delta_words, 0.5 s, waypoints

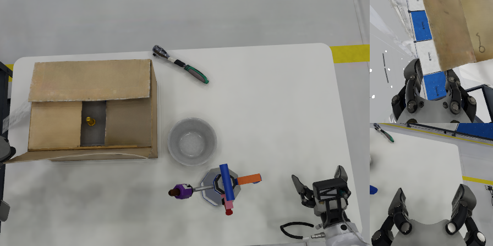R 337 878 95, -14 34 93, 98 -11 19, 109. L -372 695 123, 70 26 67, -19 97 -18, 51. Camera 970, 0 97 25, 100 0 0

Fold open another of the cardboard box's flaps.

L left 17 down 2 near 4 tipaway 0 close 1
